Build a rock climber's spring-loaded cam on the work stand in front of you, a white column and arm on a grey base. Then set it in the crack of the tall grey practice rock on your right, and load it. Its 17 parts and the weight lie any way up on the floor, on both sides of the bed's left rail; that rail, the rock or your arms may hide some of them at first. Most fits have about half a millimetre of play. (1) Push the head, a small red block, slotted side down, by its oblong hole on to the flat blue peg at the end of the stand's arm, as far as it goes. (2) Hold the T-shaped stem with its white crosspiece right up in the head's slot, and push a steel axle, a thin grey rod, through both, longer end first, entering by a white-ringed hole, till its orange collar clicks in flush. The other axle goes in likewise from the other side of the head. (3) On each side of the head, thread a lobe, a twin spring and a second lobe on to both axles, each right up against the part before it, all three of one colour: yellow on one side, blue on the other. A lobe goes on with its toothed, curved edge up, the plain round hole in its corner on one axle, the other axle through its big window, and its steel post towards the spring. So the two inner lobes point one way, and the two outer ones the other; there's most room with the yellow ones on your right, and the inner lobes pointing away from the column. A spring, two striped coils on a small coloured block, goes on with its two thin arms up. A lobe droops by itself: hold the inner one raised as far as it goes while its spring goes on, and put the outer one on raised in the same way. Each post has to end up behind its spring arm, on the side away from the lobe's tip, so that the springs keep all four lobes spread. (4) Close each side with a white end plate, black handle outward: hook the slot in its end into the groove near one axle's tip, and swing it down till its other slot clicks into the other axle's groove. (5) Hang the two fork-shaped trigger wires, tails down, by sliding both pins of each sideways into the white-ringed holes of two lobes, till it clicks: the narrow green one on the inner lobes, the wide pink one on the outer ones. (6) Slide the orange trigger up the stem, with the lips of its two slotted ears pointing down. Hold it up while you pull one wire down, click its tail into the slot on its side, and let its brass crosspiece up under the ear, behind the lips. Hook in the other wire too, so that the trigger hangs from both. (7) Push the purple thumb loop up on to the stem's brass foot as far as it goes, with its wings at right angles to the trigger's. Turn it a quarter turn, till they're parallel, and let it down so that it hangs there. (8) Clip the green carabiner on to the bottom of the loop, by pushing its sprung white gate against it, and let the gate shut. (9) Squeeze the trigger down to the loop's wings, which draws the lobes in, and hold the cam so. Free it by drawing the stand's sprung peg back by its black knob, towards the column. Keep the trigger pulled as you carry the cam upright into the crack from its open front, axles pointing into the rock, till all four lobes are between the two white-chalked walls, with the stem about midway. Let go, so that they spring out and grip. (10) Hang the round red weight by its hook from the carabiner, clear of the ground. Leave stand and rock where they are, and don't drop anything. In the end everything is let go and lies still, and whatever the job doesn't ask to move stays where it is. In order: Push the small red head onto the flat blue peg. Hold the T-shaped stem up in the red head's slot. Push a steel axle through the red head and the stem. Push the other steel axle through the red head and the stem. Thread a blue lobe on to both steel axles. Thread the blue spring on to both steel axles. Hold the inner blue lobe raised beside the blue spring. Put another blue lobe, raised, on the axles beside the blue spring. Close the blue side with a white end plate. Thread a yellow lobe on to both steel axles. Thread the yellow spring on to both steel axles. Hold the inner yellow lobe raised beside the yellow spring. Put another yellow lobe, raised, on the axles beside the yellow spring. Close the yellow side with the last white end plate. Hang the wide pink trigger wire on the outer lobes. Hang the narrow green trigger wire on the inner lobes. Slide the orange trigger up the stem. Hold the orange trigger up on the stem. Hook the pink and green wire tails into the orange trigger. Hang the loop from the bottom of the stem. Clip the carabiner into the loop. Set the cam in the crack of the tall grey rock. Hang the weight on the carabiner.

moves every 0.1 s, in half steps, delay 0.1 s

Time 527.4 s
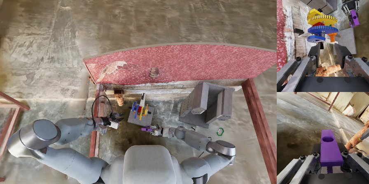C566 R513839316405526519504451587022e630756260 L476774324567563539478567430030e410640267

R480500516488536509490
R476500519488534509490
R470508527489534508490
R466508534489536508490
